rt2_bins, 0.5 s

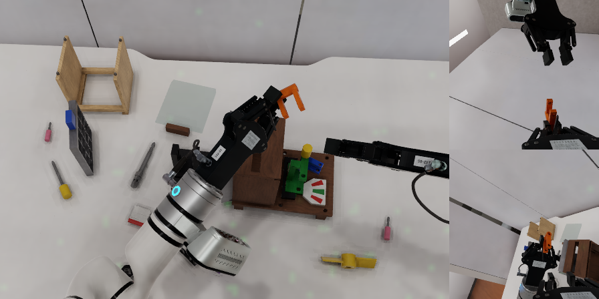R 352 -74 285, 39 80 -45, 29 -57 -77, 24. L 429 0 269, 71 -60 38, 10 -44 -89, 11. Camera 94 51 776, 46 2 -89, 4 -100 0

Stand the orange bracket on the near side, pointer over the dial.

0 147 138 131 154 146 102 154 128 128 128 128 128 128 255
